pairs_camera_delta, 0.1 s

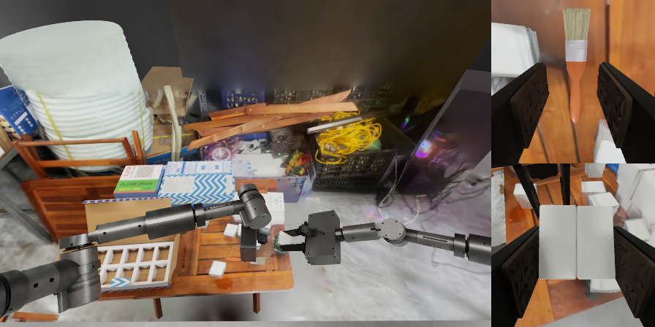R 131 247 745, -80 28 54, 27 -64 72, 42. L 14 290 779, 3 73 68, -5 68 -73, 35. Base. Camera 815, 0 -73 -68

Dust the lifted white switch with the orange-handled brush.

R: position x=+1 y=+3 z=-3 rotation rx=+0.0 ry=-2.8 rz=-0.7 grip=-6 | L: position x=+2 y=+3 z=+3 rotation rx=+0.0 ry=+0.1 rz=+0.0 grip=+1 | base forward=+0 left=+0 turn_left=-0.1
